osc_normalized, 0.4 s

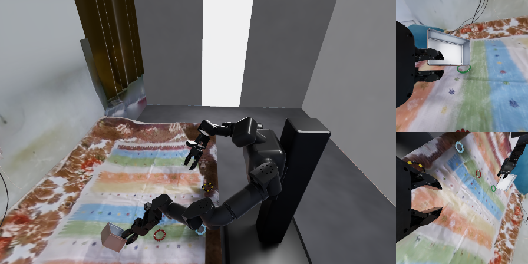R 421 -217 187, 44 39 -81, 65 -76 -1, 30. L 718 307 121, 71 21 -67, -68 -3 -73, 2. Camera 283 825 1173, 5 -84 -54, -100 -6 0

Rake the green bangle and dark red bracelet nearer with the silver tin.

[0.000, 0.000, 0.000, 0.000, 0.000, 0.000, 0.28, 0.007, -0.001, -0.033, 0.000, 0.000, 0.000, 1.00]
